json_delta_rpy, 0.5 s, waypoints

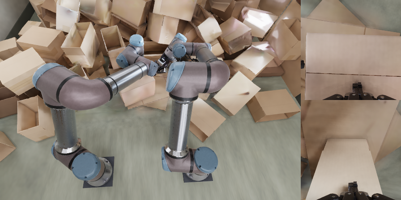R 624 -78 227, -25 56 -79, -92 -40 1, 0. L 617 35 245, 8 4 -100, -42 91 0, 0. Camera -133 -23 1119, 52 -1 -86, -5 -100 -1

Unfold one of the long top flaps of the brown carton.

{"right": {"position": {"x": -1.5, "y": 3.4, "z": -0.7}, "rotation": {"roll": 0.0, "pitch": 0.0, "yaw": -0.1}}, "left": {"position": {"x": 0.0, "y": 0.0, "z": -0.5}}}
